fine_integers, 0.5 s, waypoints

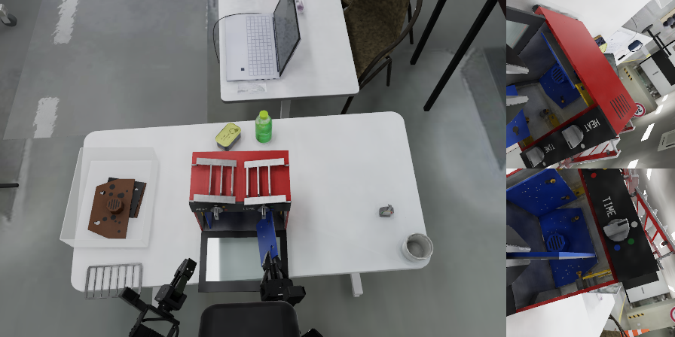R 353 -62 156, 99 12 -12, 7 -94 -33, 6. L 337 170 174, 88 -46 -8, -18 -51 84, 23. Camera 49 -25 1329, 45 0 -89, -5 -100 -2
35251,-6200,15602,-21347,2322,-18627,617,33731,17036,17380,17514,4734,12283,2273

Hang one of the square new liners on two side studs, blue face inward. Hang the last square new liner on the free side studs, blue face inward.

44330,-6340,14384,-23352,863,-20453,0,31765,18368,18572,16009,5748,8949,2392
